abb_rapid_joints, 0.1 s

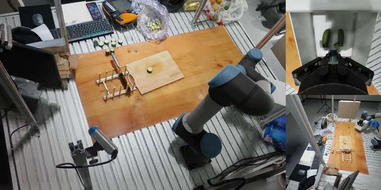R joints -243 -82 118 -126 -90 63, 333 -364 126, 0 1 -100, -80 59 0, 22. Camera -106 603 1348, 36 -29 -88, -35 -92 16
MoveAbsJ [-243.4,-82.2,118.0,-125.7,-89.8,63.0], vmax, fine, tool0;
g_MoveTo 22.4;

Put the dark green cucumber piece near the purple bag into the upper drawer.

MoveAbsJ [-243.4,-81.6,118.7,-126.9,-89.8,63.0], vmax, fine, tool0;
g_MoveTo 36.3;
